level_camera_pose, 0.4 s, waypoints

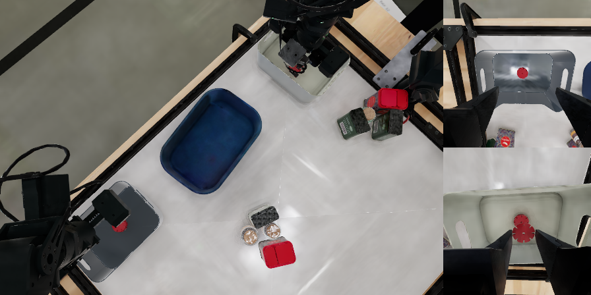R 182 673 320, 2 100 -2, -72 2 70, 30. L -249 614 -72, -5 100 4, 72 1 70, 79. Camera 755, -1 99 15, 100 1 0
R546668330502600498428502570030 L438654232495600504572501570079

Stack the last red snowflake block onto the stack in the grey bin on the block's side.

R546672331501600498426503567020 L438654232495600504572501570080
